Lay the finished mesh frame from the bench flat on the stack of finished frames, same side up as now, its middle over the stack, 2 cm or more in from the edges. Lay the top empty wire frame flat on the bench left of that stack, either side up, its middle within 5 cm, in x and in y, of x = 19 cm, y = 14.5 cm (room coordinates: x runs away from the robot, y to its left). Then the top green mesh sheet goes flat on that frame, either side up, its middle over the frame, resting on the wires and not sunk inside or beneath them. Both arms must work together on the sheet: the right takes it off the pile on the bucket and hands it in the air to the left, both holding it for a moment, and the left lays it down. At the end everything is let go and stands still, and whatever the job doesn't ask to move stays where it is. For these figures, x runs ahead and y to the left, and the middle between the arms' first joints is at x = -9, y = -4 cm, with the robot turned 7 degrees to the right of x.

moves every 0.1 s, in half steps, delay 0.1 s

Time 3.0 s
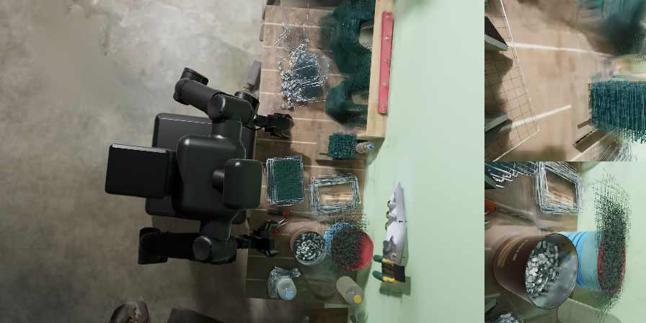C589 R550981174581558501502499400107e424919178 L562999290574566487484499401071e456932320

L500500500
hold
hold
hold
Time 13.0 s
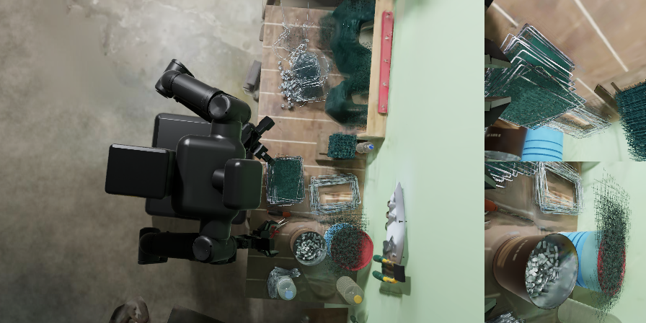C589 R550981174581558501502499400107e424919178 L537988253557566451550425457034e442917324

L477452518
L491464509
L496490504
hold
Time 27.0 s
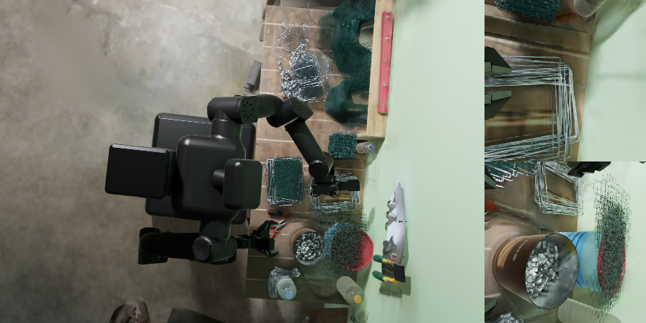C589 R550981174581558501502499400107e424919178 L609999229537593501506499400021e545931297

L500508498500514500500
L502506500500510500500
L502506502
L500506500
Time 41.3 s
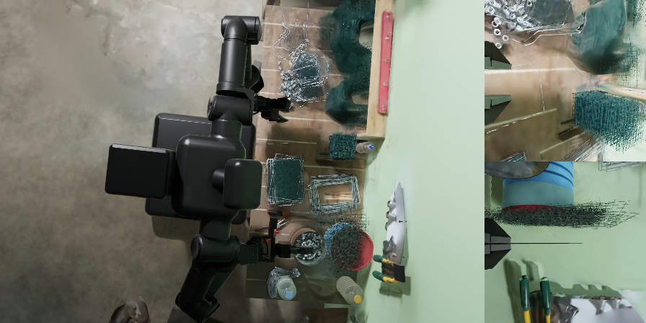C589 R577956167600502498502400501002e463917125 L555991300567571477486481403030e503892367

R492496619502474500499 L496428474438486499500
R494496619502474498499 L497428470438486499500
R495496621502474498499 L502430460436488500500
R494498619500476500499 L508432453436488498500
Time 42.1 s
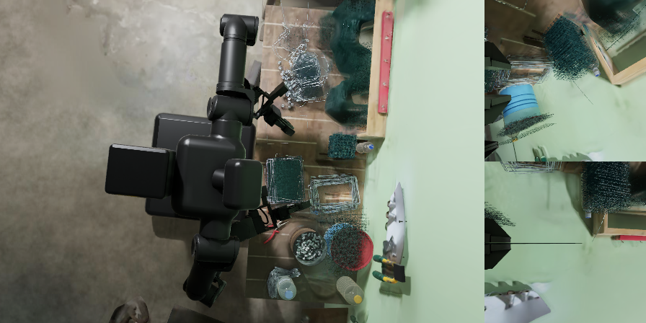C589 R574955214594501533501400500002e469930135 L559964280576528442499410456030e501895366

R496496571502486498499 L554454385444488497500
R497498554502488500499 L553460393449490496500e468618437
R498498528500494500499 L541470420461492495500e471590444
R501498508 L530480451474492498500
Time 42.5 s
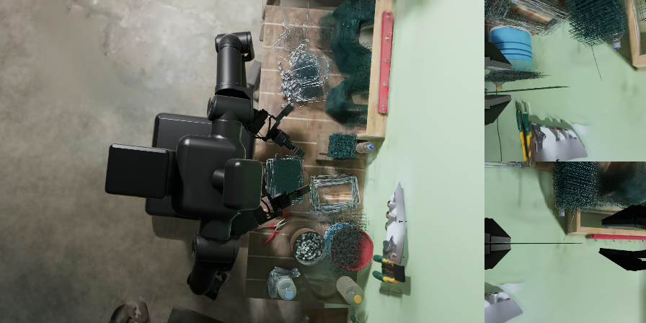C589 R574955226591501542501400500002e472934140 L568956257581504441500400493030e497915357

L514492477488498501500
L507494491
hold
hold
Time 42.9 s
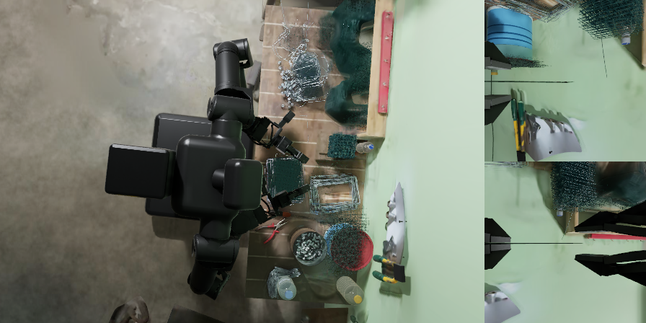C589 R574955227591500542501400500002e472934140 L571954253582499443500400501030e495922352

hold
L519498488
L534500479
L546496470500498498496
L547496468
L544494470498500498493
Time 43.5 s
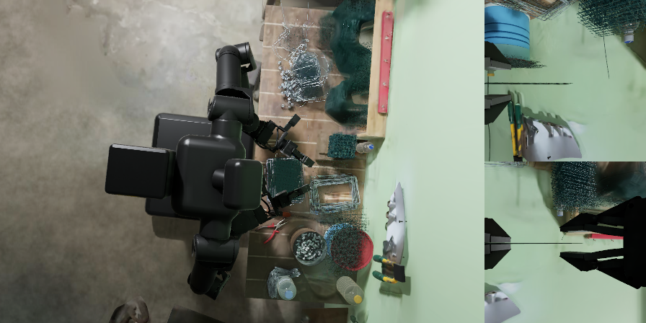C589 R574955227591500542500400500002e472934140 L577955248582500443500400501028e498926348

L540496474498500498495
L523498486500500498475
L508496495500500498477
L502500500500500500488
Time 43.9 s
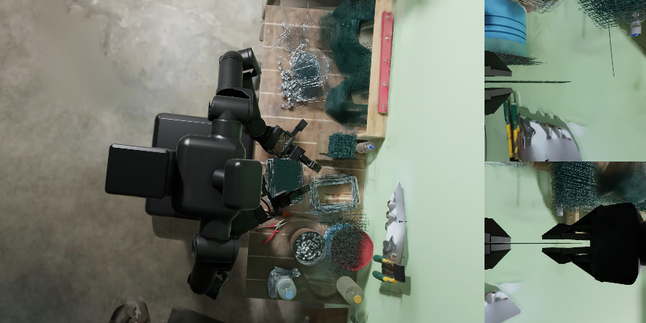C589 R574954227591500542500400500002e472934140 L583954244582499443499400501008e501930344

hold
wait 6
R498500502500500500524
R498500502500500500524
R500500500500500500519
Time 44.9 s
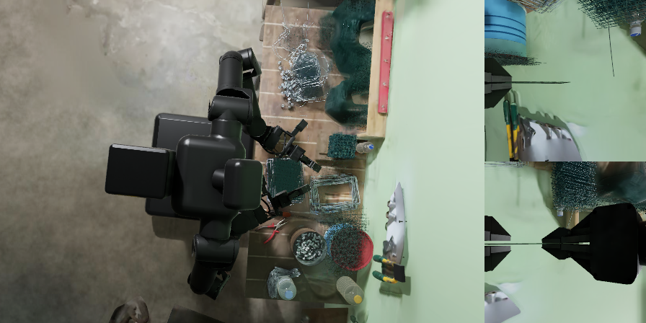C589 R574955227591500542500400500013e472934140 L583954244582499443499400501002e501930344

R500500500500500500505
hold
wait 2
R475500488
R452500476
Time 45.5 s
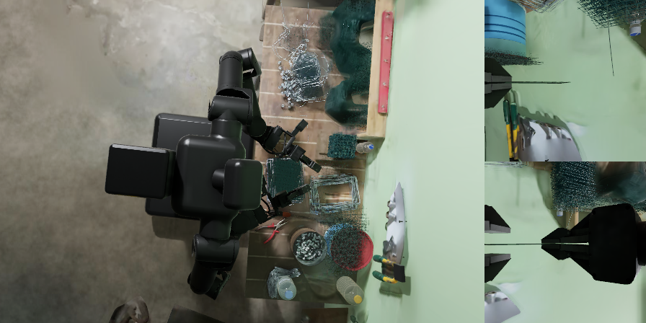C589 R573954227591500542500400500024e471933139 L583954244582499443499400501002e500930345

R431502442498508504509 L473504514502498502500
R424502414499516506509 L448510527502496504500
R443502397497522510511 L416524551503494508500
R464502391497528512507 L400530571505490510500
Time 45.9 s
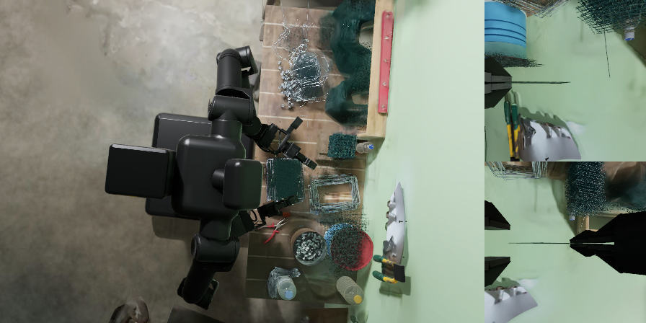C589 R561955214594503535503400501032e463925132 L577955249584500445500400501002e497927347

R481496417497524508506 L406542593507490511500
R485498445499516506500 L421548603505492512500
R494498474500506502500 L442552616505494510500e476422550
R499498490 L450550619505494508500e486426543
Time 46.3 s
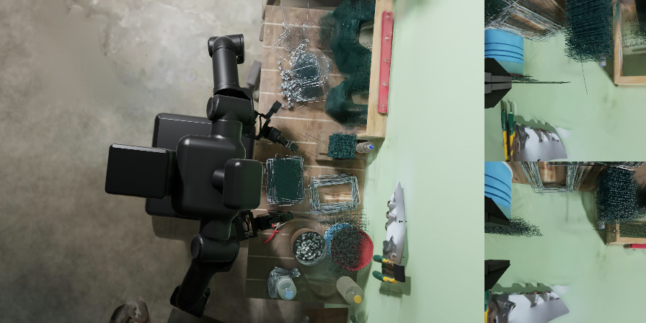C589 R557955199597509521509400502039e458917127 L560963267587506451506400499002e490915357

L454558620507492507500
L454566614507494507500
L463590588507496509500
L472612567509496511500
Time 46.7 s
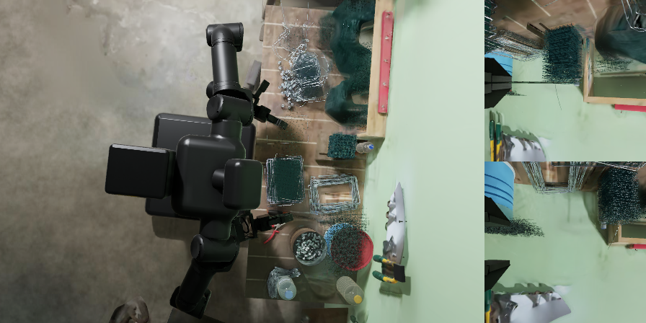C589 R556955198597509521509400502039e458917127 L551975290589512455511401496002e489905362

L485624531507498511500
L494630505507500511500
L501608494505500508500e468570451
L502586498504500504500e474556456
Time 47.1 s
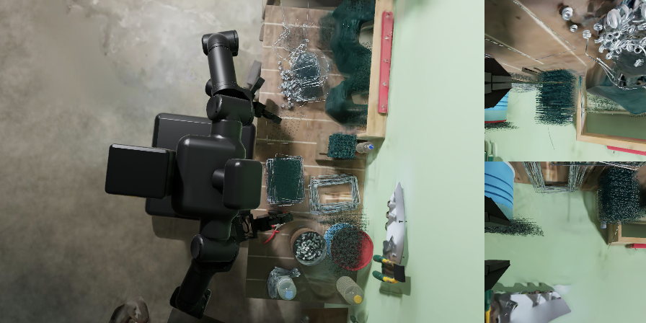C589 R557955198597509521509400502039e458917127 L548999295588521457520402492002e484914357

L503562506
L504546502
L504520500503500506514
L504500500505500512510
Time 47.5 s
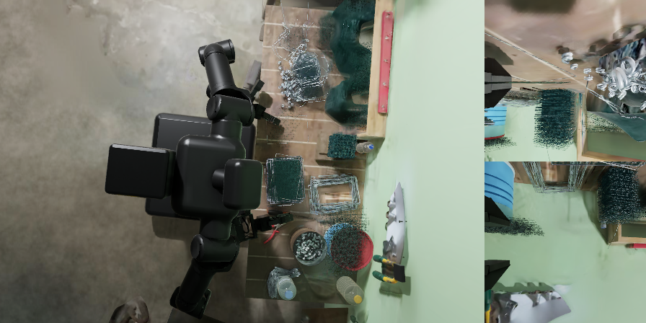C589 R557955198597509521509400502039e458917127 L548999295587524457522403490002e482921351

L506492499510500521519
L508496497515500529512
L511496493517500535516
L511500493517500537510
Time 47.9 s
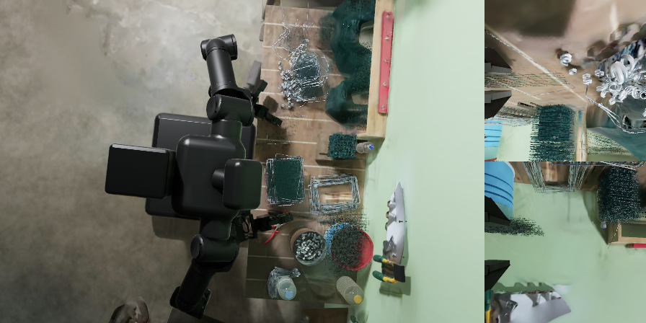C589 R557955198597509521509400502039e458917127 L549999295581543461539410482022e484917355

L511500491515500535511
L511502493515500533506
L498498500508502517500
L483494508
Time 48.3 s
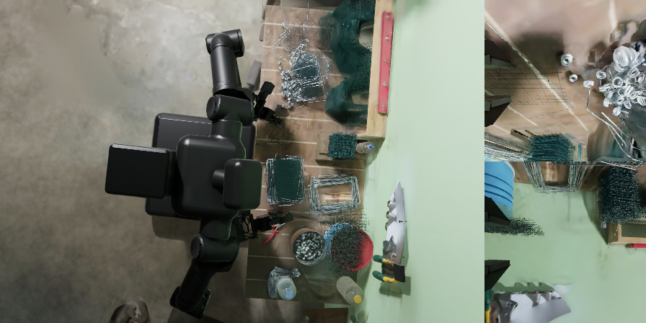C589 R557955198597509521509400502039e458917127 L550999294568566467560425472033e489913358

L461500517e481484508
L454500520e479482508
L460474520
L467450517
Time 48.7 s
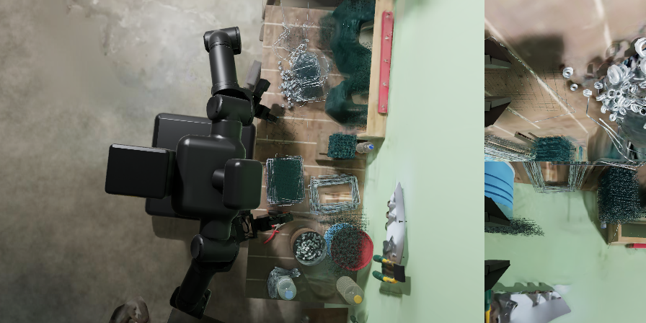C589 R557955198597509521509400502039e458917127 L544999297567566467560425472034e488908360

L471428513
L469418513
L478448506
L490484499
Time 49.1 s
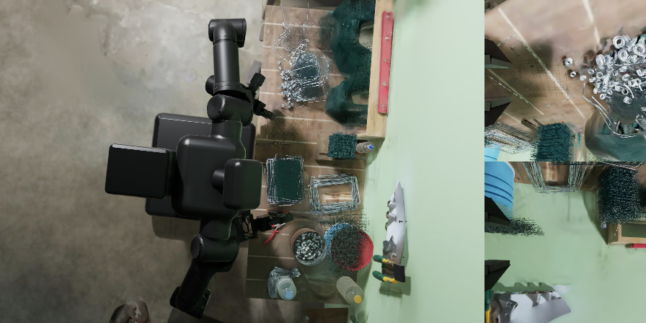C589 R557955198597509521509400502039e458917127 L538999300567566467560425472034e491898365

hold
hold
hold
hold
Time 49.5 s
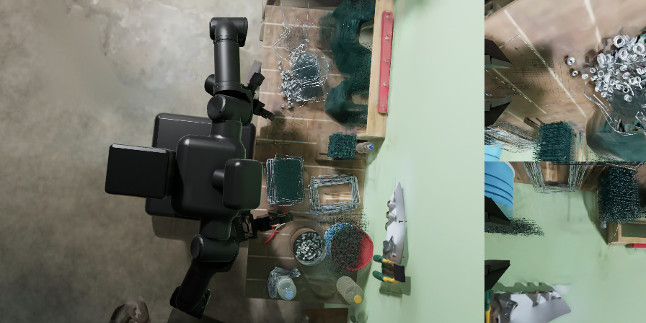C589 R557955198597509521509400502039e458917127 L538998300567566467560425472034e492896366

hold
hold
hold
hold
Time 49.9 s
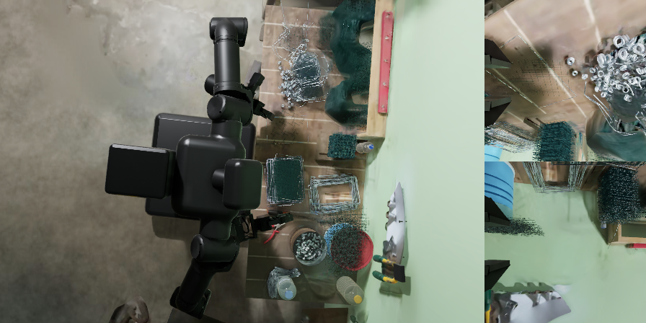C589 R557955198597509521509400502039e458917127 L538998300567566467560425472034e492896366

hold
hold
hold
hold
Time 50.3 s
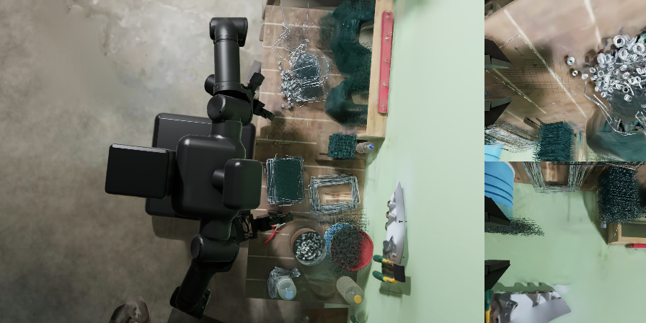C589 R557955198597509521509400502039e458917127 L538998300567566467560425472034e492896366

hold
hold
hold
hold
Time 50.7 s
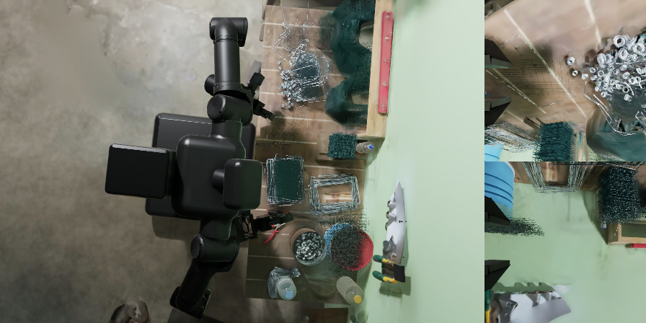C589 R557955198597509521509400502039e458917127 L538998300567566467560425472034e492896366

done
